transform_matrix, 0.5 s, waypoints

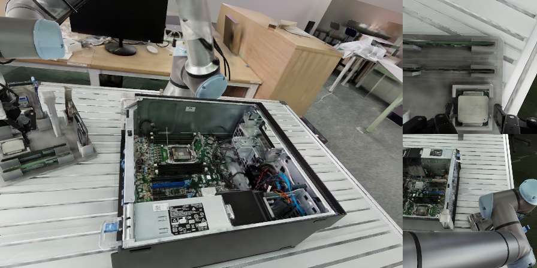R 288 -504 32, 0 0 -100, 40 -92 0, 57. Camera 769 -226 506, -69 34 -63, 25 94 23
matrix: 0.918 0.396 0.001 0.288 0.396 -0.918 0.001 -0.504 0.001 -0.001 -1.000 0.032; gripper: 0.057

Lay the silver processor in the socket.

matrix: 0.919 0.395 0.001 0.288 0.395 -0.919 0.001 -0.503 0.002 -0.001 -1.000 0.027; gripper: 0.053
